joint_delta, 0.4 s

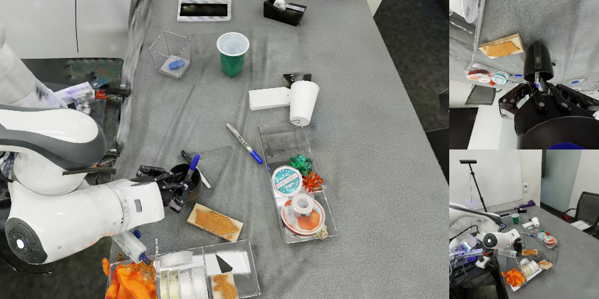R joints -125 50 66 -147 -2 158 -106, 390 -229 119, 51 48 -71, -70 72 -1, 23. Camera 464 -479 752, 4 45 -89, 100 -8 1

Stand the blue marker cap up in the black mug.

R287455718488519343561506
